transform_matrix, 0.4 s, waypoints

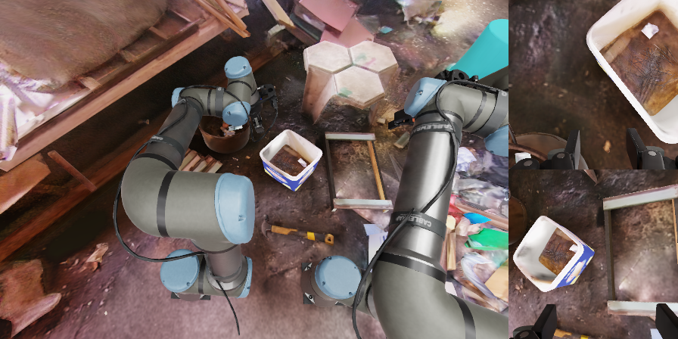R 377 -398 412, 26 31 -91, -2 -94 -33, 87. L 544 10 199, 8 -26 -96, -97 -24 -1, 44. Camera -106 18 1016, 49 1 -87, 4 -100 1
right matrix: 0.965 -0.021 0.262 0.377 -0.106 -0.943 0.315 -0.398 0.241 -0.332 -0.912 0.412; gripper: 0.087
left matrix: 0.226 -0.971 0.077 0.544 -0.935 -0.238 -0.264 0.010 0.275 -0.012 -0.961 0.199; gripper: 0.044

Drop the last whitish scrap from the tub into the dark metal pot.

left matrix: 0.100 -0.987 0.122 0.478 -0.904 -0.142 -0.403 -0.092 0.415 -0.070 -0.907 0.174; gripper: 0.043
